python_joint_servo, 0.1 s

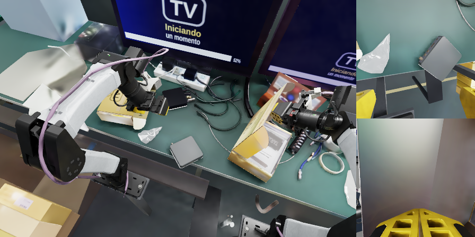R joints -2 78 63 -39 -54 31, 323 -158 248, 38 79 -48, -2 -51 -86, 0. L joints -1 70 66 -75 19 -5, 221 223 195, 17 -33 -93, 0 -94 33, 84. Camera -123 -3 750, 52 20 -83, 35 -94 0
right.servo_j([-0.031, 1.362, 1.103, -0.680, -0.934, 0.539])
right.gripper.move(0.000)
left.servo_j([-0.022, 1.225, 1.148, -1.306, 0.328, -0.079])
left.gripper.move(0.084)

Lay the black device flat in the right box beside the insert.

right.servo_j([0.133, 1.380, 1.178, -0.578, -0.751, 0.772])
left.servo_j([0.079, 1.213, 1.239, -1.358, 0.376, 0.198])
